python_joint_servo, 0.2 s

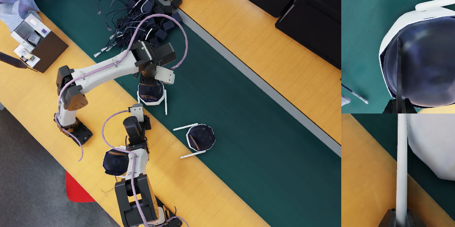R joints 59 114 48 20 6 7, 250 97 19, 46 54 -70, 76 -65 0, 8. L joints -20 125 114 -80 -1 36, 397 142 132, 0 2 -100, -82 -57 -1, 3. Camera 277 -105 983, 7 10 -99, 68 -73 -2
right.servo_j([1.024, 1.989, 0.842, 0.356, 0.111, 0.116])
right.gripper.move(0.008)
left.servo_j([-0.342, 2.180, 1.989, -1.389, -0.019, 0.622])
left.gripper.move(0.003)

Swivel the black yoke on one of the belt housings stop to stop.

right.servo_j([1.022, 1.969, 0.823, 0.364, 0.100, 0.106])
right.gripper.move(0.005)
left.servo_j([-0.314, 2.074, 1.817, -1.311, 0.012, -0.069])
left.gripper.move(0.000)
